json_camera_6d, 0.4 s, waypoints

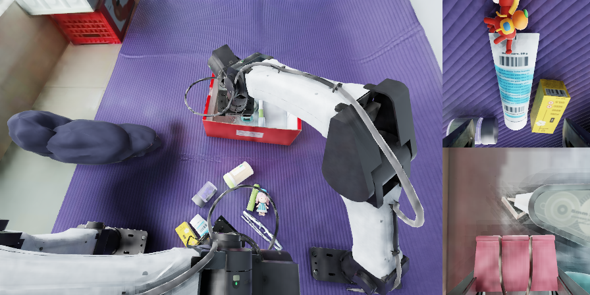R 39 -118 618, -3 10 99, 100 5 3, 50. L -20 214 419, -9 28 96, -69 68 -26, 66. Camera 560, -4 -40 -92
{"right": {"position": [0.039, -0.118, 0.618], "rotation": [0.048, -0.993, 0.104, 0.998, 0.051, 0.028], "gripper": 0.050}, "left": {"position": [-0.020, 0.214, 0.419], "rotation": [0.718, 0.683, -0.133, -0.690, 0.675, -0.261], "gripper": 0.066}}

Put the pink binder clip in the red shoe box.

{"right": {"position": [0.040, -0.119, 0.619], "rotation": [0.052, -0.994, 0.099, 0.998, 0.055, 0.024], "gripper": 0.064}, "left": {"position": [-0.015, 0.216, 0.430], "rotation": [0.714, 0.685, -0.145, -0.696, 0.671, -0.257], "gripper": 0.065}}
